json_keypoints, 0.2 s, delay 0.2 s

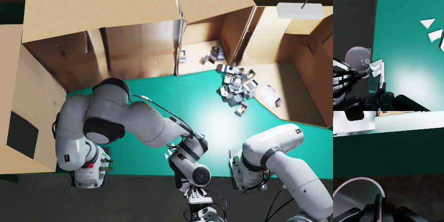R -99 -132 -110, 92 11 -37, 8 -99 -10, 7. L -62 -110 23, 23 1 -97, 97 11 23, 3. Camera -300 29 1284, 42 -1 -91, 2 -100 1
{"right": {"points": [-209.6, -145.1, -66.0, -100.0, -118.3, -108.8, -97.7, -144.8, -111.4]}, "left": {"points": [-89.8, -111.3, 139.6, -51.0, -108.9, 25.5, -73.0, -111.4, 20.2]}}

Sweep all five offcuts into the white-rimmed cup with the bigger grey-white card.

{"right": {"points": [-209.7, -145.2, -66.1, -99.8, -121.6, -109.2, -98.1, -141.4, -111.1]}, "left": {"points": [-103.9, -111.4, 138.8, -67.2, -107.0, 24.2, -86.5, -109.5, 19.7]}}
